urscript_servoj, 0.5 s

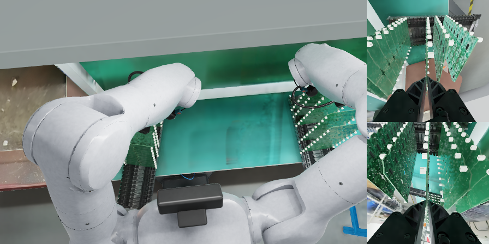R joints -122 60 78 -108 22 26 56, 309 -518 295, -12 -69 -71, 98 4 -19, 2. L joints 122 98 -122 -111 -71 37 -59, 298 135 299, -4 52 -85, -95 24 19, 2. Camera 97 8 1117, 21 -2 -98, -11 -99 0
servoj([-2.1211, 1.0484, 1.3666, -1.8905, 0.3848, 0.4499, 0.9762]) # right
rq_move(249) # right
servoj([2.1371, 1.7091, -2.1312, -1.9321, -1.2435, 0.6504, -1.0256]) # left
rq_move(249) # left

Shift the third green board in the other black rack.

servoj([-2.0879, 1.0471, 1.3416, -1.9293, 0.3776, 0.4671, 0.9642]) # right
rq_move(255) # right
servoj([2.1418, 1.7169, -2.1271, -1.9171, -1.2356, 0.6450, -1.0350]) # left
rq_move(255) # left
